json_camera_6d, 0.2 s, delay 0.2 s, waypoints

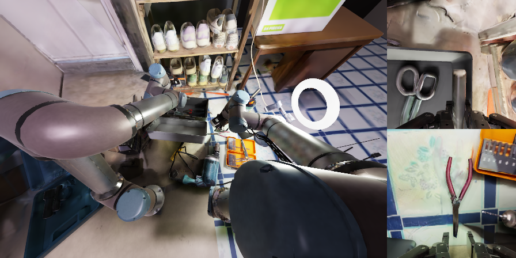R 156 -4 763, -22 47 86, 1 88 -48, 28. L -165 -255 846, 7 12 99, 11 -99 11, 20. Camera 770, -3 -47 -88
{"right": {"position": [0.156, -0.004, 0.763], "rotation": [0.976, 0.092, 0.197, 0.013, 0.880, -0.476], "gripper": 0.028}, "left": {"position": [-0.165, -0.255, 0.846], "rotation": [-0.992, -0.099, 0.082, 0.108, -0.988, 0.114], "gripper": 0.020}}

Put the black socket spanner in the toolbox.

{"right": {"position": [0.157, 0.006, 0.781], "rotation": [0.975, 0.097, 0.200, 0.010, 0.879, -0.476], "gripper": 0.028}, "left": {"position": [-0.165, -0.242, 0.868], "rotation": [-0.991, -0.109, 0.081, 0.119, -0.985, 0.127], "gripper": 0.000}}
